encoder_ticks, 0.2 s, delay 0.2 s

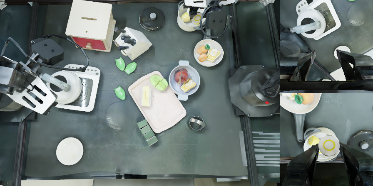R joints -47 -1 19 1 70 -139, 251 -227 139, 1 2 -100, -5 100 2, 34. L joints -11 -21 19 0 93 -63, -52 236 243, -1 2 -100, -63 -78 -1, 43. Camera -141 -11 708, 20 -1 -98, -2 -100 1
1514,2032,2264,2058,2848,468,34,1921,1814,2260,2045,3102,1330,43

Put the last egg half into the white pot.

1470,2071,2248,2052,2826,441,20,1921,1814,2260,2045,3102,1330,43
